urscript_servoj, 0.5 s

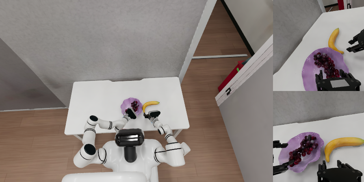R joints 10 114 -118 -70 23 18 19, 429 -136 68, 68 32 -66, 21 -95 -23, 40. L joints -62 -105 -10 -78 176 -51 -65, 431 10 114, 65 -25 -72, -70 -58 -43, 58. Camera -126 -43 1468, 50 0 -87, -2 -100 -1
servoj([0.1745, 1.9831, -2.0640, -1.2263, 0.3961, 0.3211, 0.3321]) # right
rq_move(93) # right
servoj([-1.0830, -1.8286, -0.1717, -1.3583, 3.0706, -0.8897, -1.1379]) # left
rq_move(18) # left

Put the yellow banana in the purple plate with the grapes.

servoj([0.1554, 2.0747, -2.0393, -1.0980, 0.2408, 0.1764, 0.2507]) # right
rq_move(96) # right
servoj([-1.0461, -1.5371, -0.2000, -1.5177, 2.8698, -0.7160, -1.1219]) # left
rq_move(12) # left
